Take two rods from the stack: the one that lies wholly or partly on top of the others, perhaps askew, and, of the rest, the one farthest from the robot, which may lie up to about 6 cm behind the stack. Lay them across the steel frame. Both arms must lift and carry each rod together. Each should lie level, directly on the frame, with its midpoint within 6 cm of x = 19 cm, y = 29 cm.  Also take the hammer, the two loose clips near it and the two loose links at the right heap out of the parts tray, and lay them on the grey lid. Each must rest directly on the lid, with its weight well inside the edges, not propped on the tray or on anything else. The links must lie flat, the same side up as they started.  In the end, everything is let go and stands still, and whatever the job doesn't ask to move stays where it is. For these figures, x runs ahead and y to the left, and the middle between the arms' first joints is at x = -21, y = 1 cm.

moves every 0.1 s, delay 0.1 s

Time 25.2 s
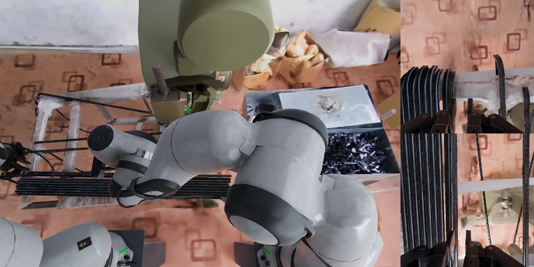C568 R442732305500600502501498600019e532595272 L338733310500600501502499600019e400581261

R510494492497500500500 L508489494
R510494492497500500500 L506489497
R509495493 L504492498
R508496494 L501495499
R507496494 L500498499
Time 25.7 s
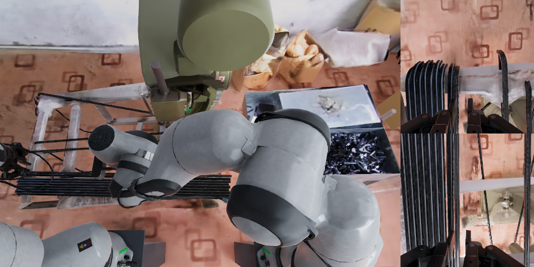C568 R442732305500600502501498600019e532595272 L340731308500600501501499600019e402579258

R506497495
R506496495
R506496495 L499498500
R506496495 L499498501
R506497495 L499498501
R506497495 L499498501
R506497496 L499498501
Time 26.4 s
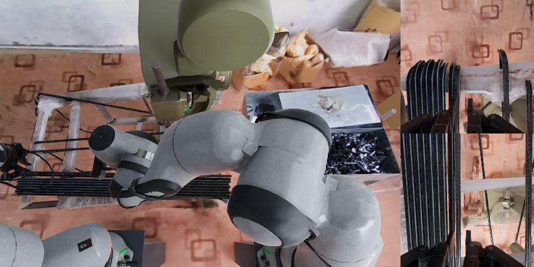C568 R443732304500600501501499600019e533594272 L340731308500600500501500600019e402579257

R505497496 L499498501
R504497496 L499498501
R504498497
R503498499
R502499500
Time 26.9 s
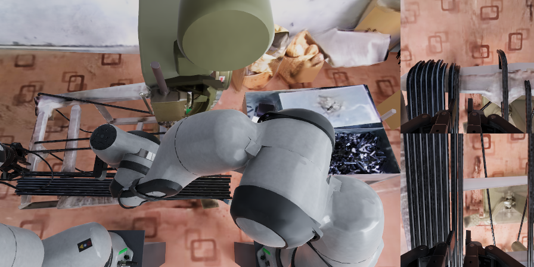C568 R444731303500600500501500600019e533594271 L340730308500600500501500600019e402579257

hold
hold
hold
R500502499 L499507503499501500510
R500503499500501500500 L499512506499501500510
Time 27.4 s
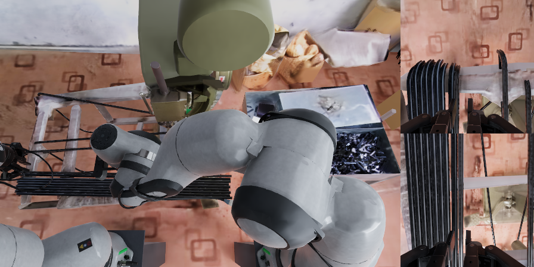C568 R444731303500600500501500600020e534593271 L340730308500600500501500600019e402579257

R500504499 L499514507499501500509
R499507499 L498518507
R498509500 L497521507
R498510501 L496522507
R497512501 L494523508
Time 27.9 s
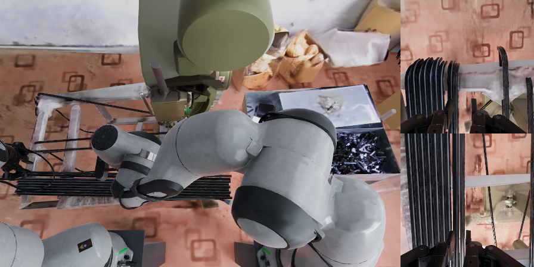C568 R445731303501600499501501600020e534593271 L341732308500600499502501600029e402579258

R496511502 L494520509
R495513503 L493520508
R494516503 L493520508
R493516504 L493518507
R493515504 L493516507
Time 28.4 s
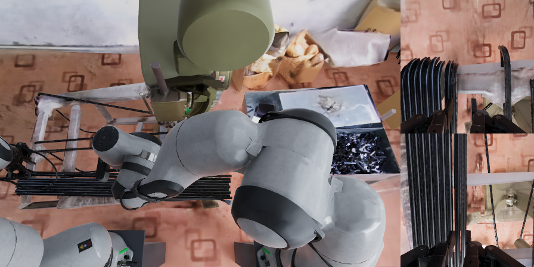C568 R446732302501600499500501600020e534593271 L342735309500600498501502600029e401581262

R492514505 L493514506
R492512505 L493512506
R491511505 L493512506
R491511505 L493512506
R491511505 L493512506
R491511505 L493512506
R491511505 L493512506
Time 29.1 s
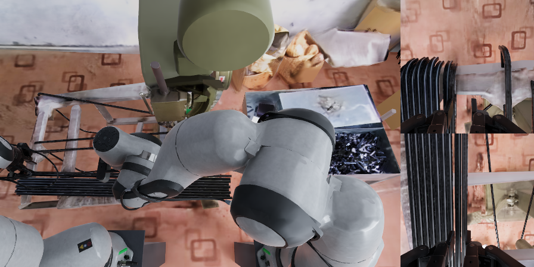C568 R446733302501600499501501600020e533594272 L342736309500600498501502600029e400581263

R493511505 L494511504
R494508504 L495509501
R495505504 L497506500
R495501504 L498503499
R495499504 L500503498
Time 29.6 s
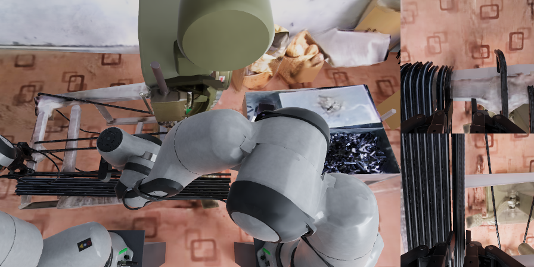C568 R445736302500600498502502600020e532595273 L340738311499600500502500600029e399583265

R495498504 L500503498
R495498504 L500503498
R495498504 L500503498
R495498504 L500503498
R495499504 L500503498
R496499504 L500503498
R498500503 L500503498
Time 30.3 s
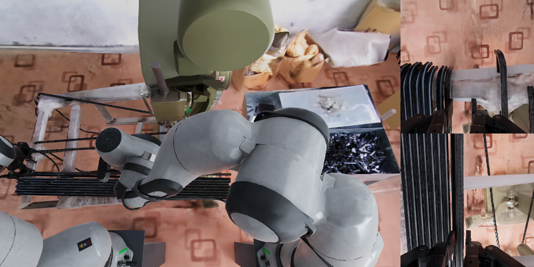C568 R444736302499600499502501600020e532595273 L340738311500600500502500600029e399583265

R500501503 L500503498
R500501502 L500503498
R500501502 L500503498
L500503498
L500503498
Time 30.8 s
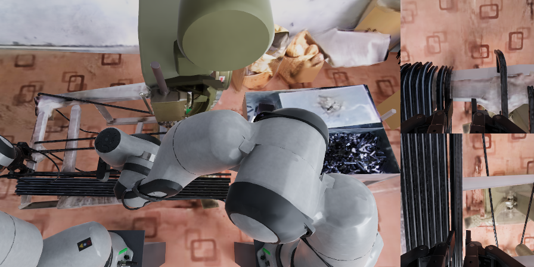C568 R444736303499600500502500600020e532595273 L340738311500600500502500600029e399583265

R500501501500500499481 L500503498
R500501501500500499481 L500503498
R501501500500500499481 L500503498
R501500500500500499491 L500503498
R501500500500501499491 L501503498
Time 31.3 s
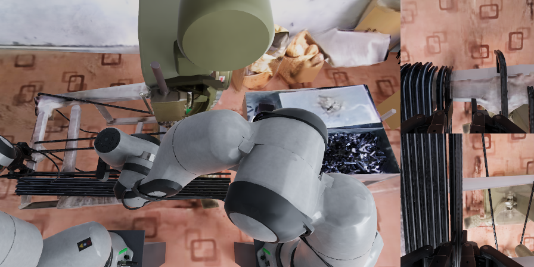C568 R444736303499600500502500600010e532596273 L340738311500600500502500600029e399583265

R501500500500501499491 L501503498
L501503498
L501503498
L501503498
L501503498
L501503498
L501503498
L501503498
L501503498
L501503498
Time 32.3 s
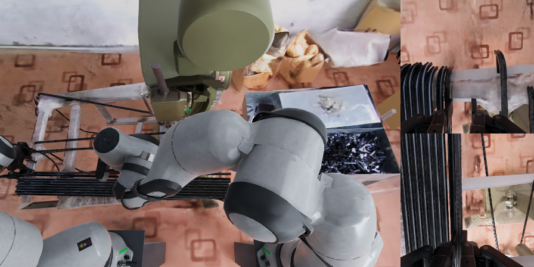C568 R444736303500600500503500600010e532596273 L340738311500600500502500600029e399583265

L501503498
L501503498
L501503498
L501503498
L501503498
L501503498
L501503498
L501503498
L502492498
L503480498500501499500
R500500501500502500491 L511478500500503499500
R499500501500503500491 L518476502500504499500
R498500501500503500491 L519476502500504500500
R497500501500504500491 L523478502500504500500
R496500501500505500491 L525480500500503500500
R496499501500505500491 L526481499500502500500
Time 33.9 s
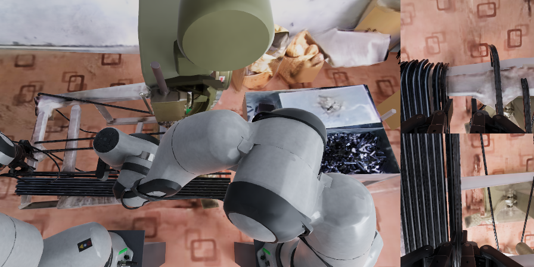C568 R444736303501600500505500600010e531596273 L343736312500600500507500600029e400582264

R495499501500505500491 L524482499500502500500
R495499501500505501491 L522482499
R495499501500505501491 L521482499501501500500
R495499501499504501491 L521482499501501500500
R494499501499504501491 L520482500
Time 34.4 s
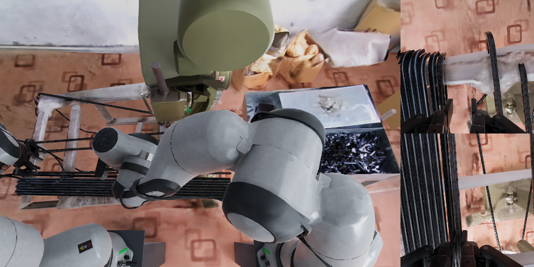C568 R444736304501600500508500600010e531596273 L347736313500600499509501600029e402581263

R494499501499503501491 L517482500
R495499500499503501491 L514482499
R495499499 L512483498
R495499498 L511483498
R496499498 L511483498
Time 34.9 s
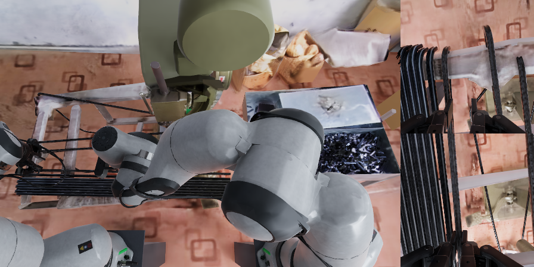C568 R444736304501600500510500600010e531597273 L349736313501600499510501599029e402581262

R496498498 L511483498
R496498498 L511483498
R496498498 L511483499
R496498498 L509483500
R496498498 L505483502
R496499497 L501485502
R496499497 L500487502
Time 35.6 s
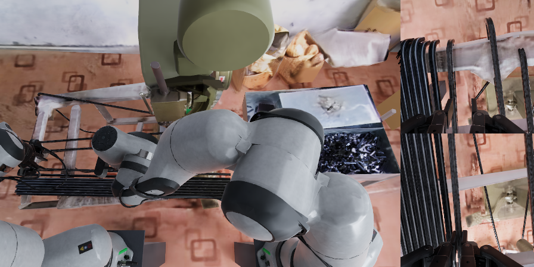C568 R443736305501600500511500599010e531597273 L352735312501600499510501599029e404580260

R496499497 L499488502
R497499497 L499488503
R497499497 L498488503
R497499497 L498487503
R497499497 L498487503
R497499497 L498487503
R497499497 L498487503
R498500497 L498487504
R499500498 L499488503
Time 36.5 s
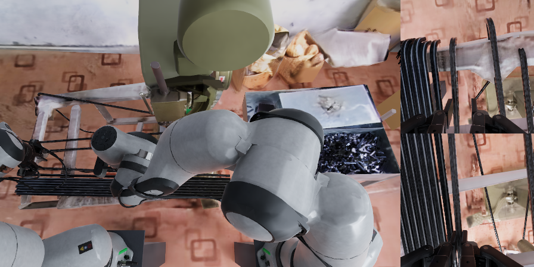C568 R443736304501600500512500599010e531597273 L351734312500600499510501599029e404579260

L500491503
L501495501
L501498501
hold
L500498501
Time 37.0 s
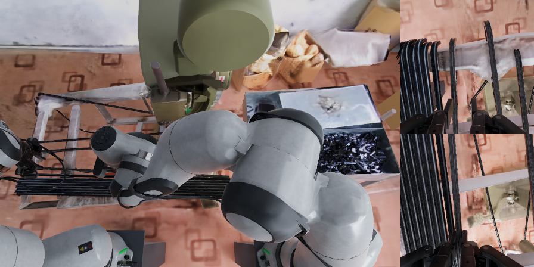C568 R443736304501600499512501599010e531597273 L351732313500600500510500600029e405579258

L500498501
L500498501
L500498501
L499498501
L499498501
L499498501
L499498501
L500501496500499501500
